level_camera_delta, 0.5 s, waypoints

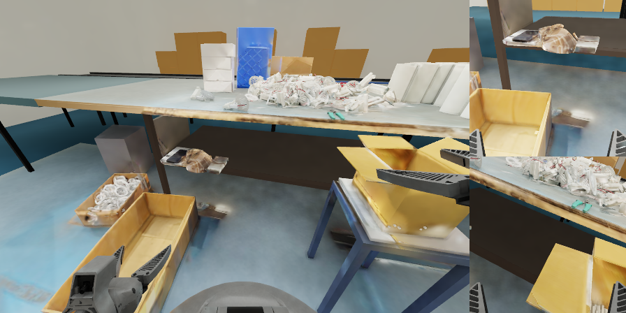R 357 184 289, -1 36 93, 95 -28 12, 119. L -250 467 288, -3 40 91, 100 2 3, 119. Base. Camera 991, 0 50 87, 100 0 0

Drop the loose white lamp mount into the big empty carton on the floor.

R500500500500500500499 L500500500 B524503500
